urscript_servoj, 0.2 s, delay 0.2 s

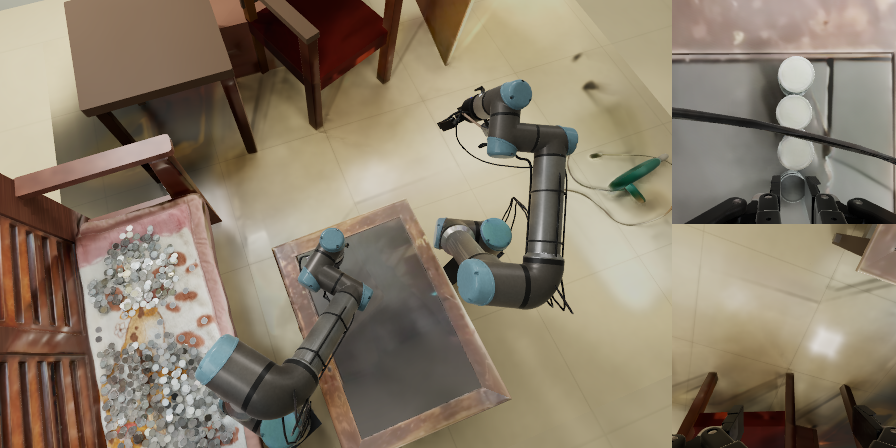R joints 44 -127 110 -96 -70 -41, 373 -540 438, 50 -3 -86, 2 100 -3, 87. L joints 20 -76 110 -124 -90 40, 305 21 102, 0 0 -100, 94 -34 1, 23. Camera 6 259 1505, 28 -24 -93, -64 -76 0
servoj([0.7736, -2.2223, 1.9169, -1.6714, -1.2288, -0.7150]) # right
rq_move(1) # right
servoj([0.3433, -1.3214, 1.9143, -2.1638, -1.5709, 0.6960]) # left
rq_move(187) # left

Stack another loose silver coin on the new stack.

rq_move(0) # right
servoj([0.3433, -1.3150, 1.9208, -2.1765, -1.5711, 0.6956]) # left
rq_move(244) # left
